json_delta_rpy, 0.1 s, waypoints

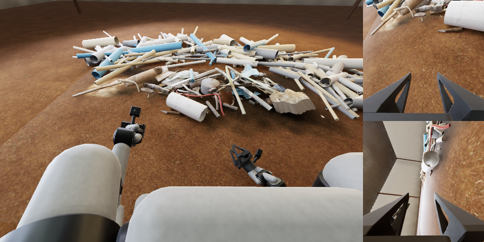R 472 -220 119, 87 49 1, 7 -11 -99, 55. L 530 298 222, 74 15 -66, -1 -97 -24, 59. Base. Camera 63 62 762, 69 0 -72, 0 -100 1

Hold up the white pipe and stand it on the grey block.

{"right": {"position": {"x": 0.1, "y": 0.4, "z": -0.2}, "rotation": {"roll": -0.3, "pitch": 0.1, "yaw": 0.2}}, "left": {"position": {"x": 0.3, "y": -0.1, "z": 0.0}, "rotation": {"roll": -0.1, "pitch": -0.1, "yaw": -0.1}, "grip": 0.68}, "base": {"forward": 7.1, "left": -6.5, "turn_left": 0.9}}
